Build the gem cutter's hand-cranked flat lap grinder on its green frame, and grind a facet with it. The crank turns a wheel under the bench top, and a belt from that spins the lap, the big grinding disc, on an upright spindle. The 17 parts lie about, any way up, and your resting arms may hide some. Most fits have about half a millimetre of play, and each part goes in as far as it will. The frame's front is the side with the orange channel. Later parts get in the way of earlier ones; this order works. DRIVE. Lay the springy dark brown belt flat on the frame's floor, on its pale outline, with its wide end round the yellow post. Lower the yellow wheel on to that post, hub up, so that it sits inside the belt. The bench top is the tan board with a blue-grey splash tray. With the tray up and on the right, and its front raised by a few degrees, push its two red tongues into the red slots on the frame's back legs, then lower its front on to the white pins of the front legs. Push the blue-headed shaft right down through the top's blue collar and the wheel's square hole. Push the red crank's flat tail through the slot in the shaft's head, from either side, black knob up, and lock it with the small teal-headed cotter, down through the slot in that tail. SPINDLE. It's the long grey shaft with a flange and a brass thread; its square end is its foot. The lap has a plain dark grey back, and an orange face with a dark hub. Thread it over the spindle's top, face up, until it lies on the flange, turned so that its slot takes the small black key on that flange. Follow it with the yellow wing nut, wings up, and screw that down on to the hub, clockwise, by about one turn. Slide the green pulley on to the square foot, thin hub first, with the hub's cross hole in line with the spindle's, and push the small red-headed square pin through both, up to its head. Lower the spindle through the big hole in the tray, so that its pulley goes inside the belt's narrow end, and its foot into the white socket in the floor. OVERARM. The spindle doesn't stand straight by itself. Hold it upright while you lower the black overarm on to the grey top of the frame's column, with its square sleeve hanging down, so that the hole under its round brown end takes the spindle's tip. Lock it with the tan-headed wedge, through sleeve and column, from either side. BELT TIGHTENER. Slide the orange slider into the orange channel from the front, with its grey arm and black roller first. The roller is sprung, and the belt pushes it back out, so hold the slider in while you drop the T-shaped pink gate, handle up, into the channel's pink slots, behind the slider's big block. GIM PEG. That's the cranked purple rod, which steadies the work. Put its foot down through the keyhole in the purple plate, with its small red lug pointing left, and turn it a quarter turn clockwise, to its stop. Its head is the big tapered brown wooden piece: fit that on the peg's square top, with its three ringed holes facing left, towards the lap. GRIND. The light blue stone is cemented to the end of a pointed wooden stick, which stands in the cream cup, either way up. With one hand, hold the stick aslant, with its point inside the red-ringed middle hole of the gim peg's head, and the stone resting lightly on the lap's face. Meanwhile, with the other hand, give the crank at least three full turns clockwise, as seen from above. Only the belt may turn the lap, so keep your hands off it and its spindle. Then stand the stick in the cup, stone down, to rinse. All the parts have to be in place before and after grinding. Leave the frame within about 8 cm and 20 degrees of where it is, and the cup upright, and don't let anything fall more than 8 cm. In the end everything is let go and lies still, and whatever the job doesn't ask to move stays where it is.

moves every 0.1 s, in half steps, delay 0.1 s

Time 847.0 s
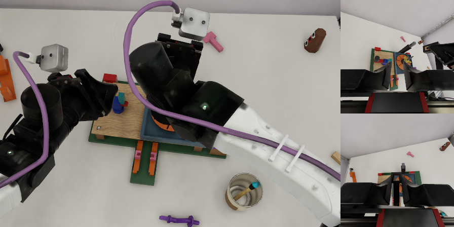C564 R508649362505543590599512489028 L477664347537526589584449480037

R532516553479492481490 L562478501529540500500
R532520550478490483490 L560480499531540501500
R533516563478490486490 L563482499532542502500
R528516548482490488490 L554482498529536500500
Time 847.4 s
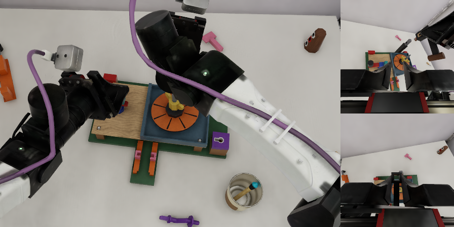C564 R512651372508548587599506488028 L481666349546522586582452468037

R525542531483490489490 L558488496533542501500
R516566513483488489490 L564494494539546502500
R507556504488488492490 L557490494535542502500
R498538499491490496490 L559500491538546504500
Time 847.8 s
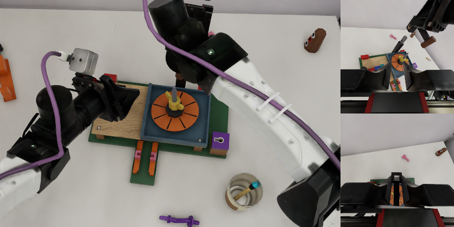C564 R517657379510553584599500488028 L487671349558517580577457453037

R497506498497492501490 L560500489544548506500
R498494499 L563512489552552506500
R501494498 L558526486550550507500
R502496497 L546512485545544504500
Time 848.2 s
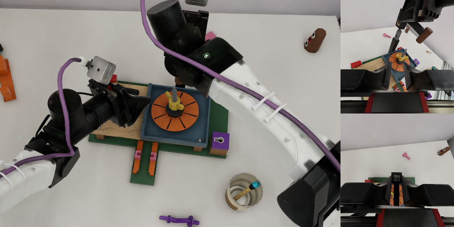C564 R516661380508554584600499491028 L494681350572511568568467434037

R503498495 L544490488545536501500
R503496495 L542474492542530499500
R502496494 L542476492537526498500
R503490495 L539480492530524498500
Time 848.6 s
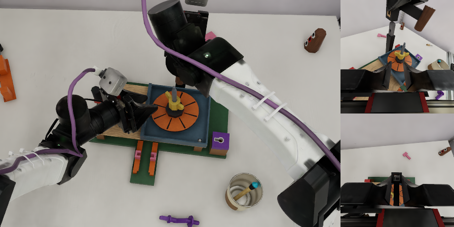C564 R516662380507556583600499492028 L497686350579506562561476424037

R503490495 L536478493526522498500
R505490496 L536476493526522498500
R505488496 L538472494524520497500
R505488496 L539470495524520497500
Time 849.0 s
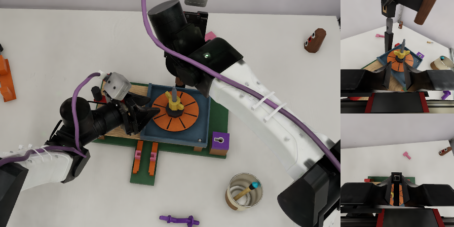C564 R516662380507556583600499492028 L498690350581505559559479422037

R502486497 L539468495524520497500
R502488497 L537464496524518497500
R503494499 L529460496522516496500
L528460494521514494500
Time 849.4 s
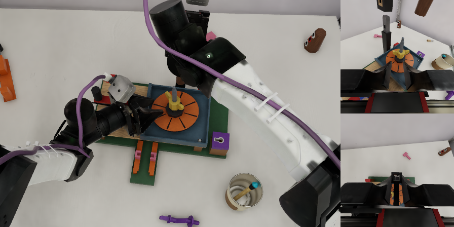C564 R516660379506555583600500492028 L500691350582504557556482419037

L525458495518514495500
L525460495518514495500
L525462495517514497500
L522466496515512496500
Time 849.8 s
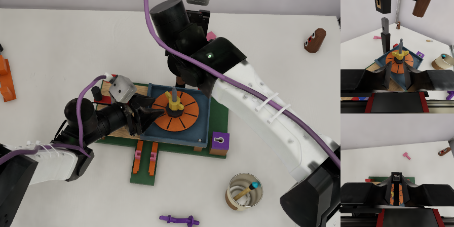C564 R516660379506555583600500492028 L501690351583502555555484418037

L515478496509508497500
L505492496504504498500
hold
hold
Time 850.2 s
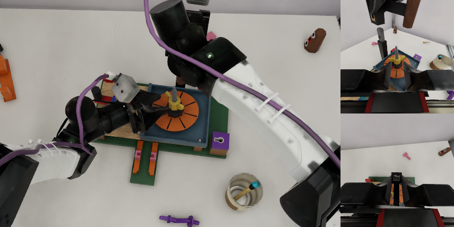C564 R516660379507555583600500492028 L504686350586497551550488414037

L497504501
L496504502
L497504501
L498504503
L497504501
L497504501
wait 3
L512502508
L522502514
L530500520
L533496519
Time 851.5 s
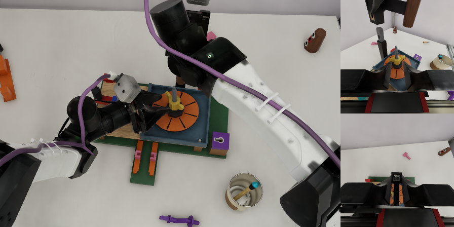C564 R516660379507555583600500492028 L505687351586497551550488414037

L528496516
L522500514
L520504513
L520506513494498501500
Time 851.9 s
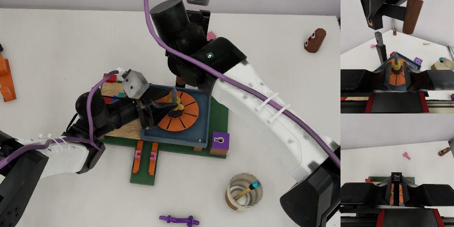C564 R516660379507555583600500492028 L509685353586496551550489414037

L520506513
L518506512
L513506509
L508506506
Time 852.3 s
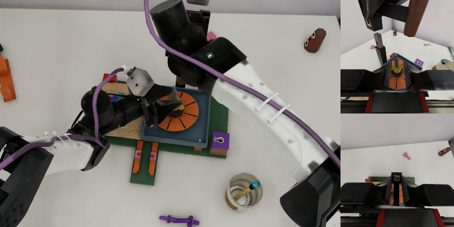C564 R516660379507555583600500492028 L511686355586496551550489414037

L505504503
L505504503
L506504502
L506504502
L506504502
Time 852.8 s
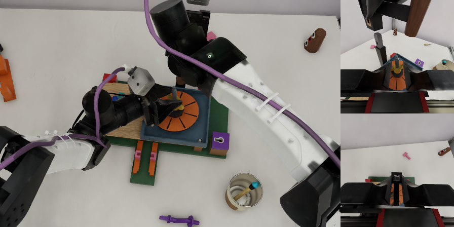C564 R516660379507555583600500492028 L511686355586496551551488414037

L503504502
hold
hold
hold
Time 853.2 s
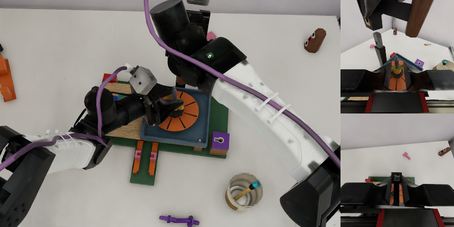C564 R516660379507555583600500492028 L512686355586497551551488415037

hold
hold
L500500500500500500464
L500500500500500500464
L500500500500500500476
